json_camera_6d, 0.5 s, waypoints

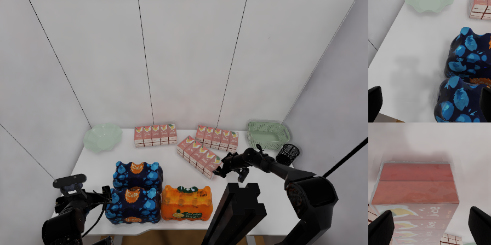R 174 215 900, -43 37 82, -62 54 -57, 74. L -315 238 621, -24 3 97, 96 -17 24, 100. Camera 891, 3 -70 -72
{"right": {"position": [0.174, 0.215, 0.900], "rotation": [0.654, 0.756, 0.004, -0.621, 0.540, -0.568], "gripper": 0.074}, "left": {"position": [-0.315, 0.238, 0.621], "rotation": [-0.175, -0.984, -0.008, 0.955, -0.172, 0.240], "gripper": 0.100}}

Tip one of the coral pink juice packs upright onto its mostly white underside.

{"right": {"position": [0.144, 0.154, 0.904], "rotation": [0.869, 0.034, 0.494, 0.176, 0.911, -0.372], "gripper": 0.099}, "left": {"position": [-0.315, 0.239, 0.621], "rotation": [-0.184, -0.983, 0.001, 0.955, -0.178, 0.238], "gripper": 0.100}}
